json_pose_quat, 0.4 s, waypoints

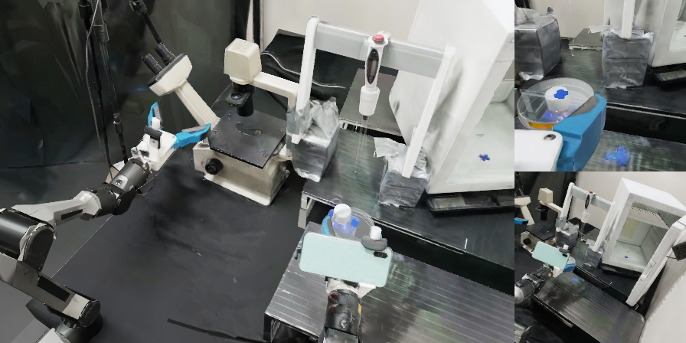R 354 87 226, 97 17 -19, 18 -98 1, 89. Camera -210 14 1014, 58 31 -75, 47 -88 0
{"arm": {"position": [0.354, 0.087, 0.226], "rotation": [0.053, -0.769, -0.070, -0.633], "gripper": 0.089}}

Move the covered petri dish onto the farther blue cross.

{"arm": {"position": [0.342, 0.032, 0.206], "rotation": [0.010, -0.774, -0.014, -0.633], "gripper": 0.085}}
